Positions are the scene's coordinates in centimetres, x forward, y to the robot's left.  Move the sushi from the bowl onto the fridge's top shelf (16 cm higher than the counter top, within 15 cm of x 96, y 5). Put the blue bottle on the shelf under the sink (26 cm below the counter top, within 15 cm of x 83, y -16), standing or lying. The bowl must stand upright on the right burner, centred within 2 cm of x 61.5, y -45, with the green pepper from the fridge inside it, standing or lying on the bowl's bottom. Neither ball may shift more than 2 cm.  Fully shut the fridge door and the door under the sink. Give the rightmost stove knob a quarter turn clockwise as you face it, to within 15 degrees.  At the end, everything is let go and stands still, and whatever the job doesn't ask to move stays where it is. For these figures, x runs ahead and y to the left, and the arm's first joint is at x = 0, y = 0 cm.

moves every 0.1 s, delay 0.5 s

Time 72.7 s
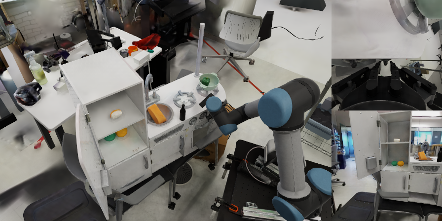C548 R576777498525582552573449545026

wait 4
R499500500498500503500
R499500500496500506500
R499499500493500511500
R499499499491500514500
R499499499490500516500
R498499498490500517500
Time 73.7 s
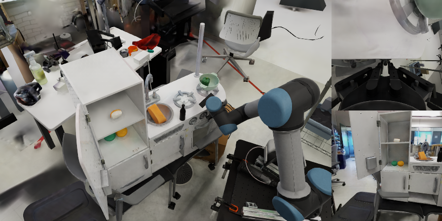C548 R576777498524582552573449546015

R499498498490500517500
R499497498490500517500
R499497499490500516500
R498498499490500516500
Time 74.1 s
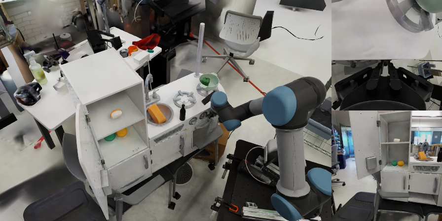C548 R575778498515588546578461549015

R498498498490500516500
R498497499490500517500
R499496499490500517500
R499497499490500517500
